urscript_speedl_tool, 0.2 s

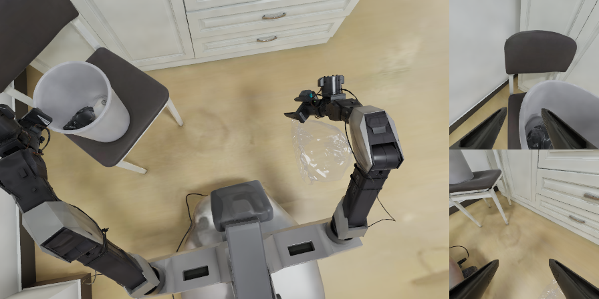R 254 902 325, -53 80 30, 59 9 80, 70. L -522 650 204, -47 63 62, 74 -10 66, 50. Camera 1388, 0 98 18, 100 0 0

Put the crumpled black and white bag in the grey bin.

speedl(in_tool([0.000, 0.000, 0.000, 0.00, 0.00, 0.00]), a=5) # right
rq_move(62) # right
speedl(in_tool([0.016, 0.001, -0.125, 0.00, 0.00, 0.00]), a=5) # left
rq_move(120) # left
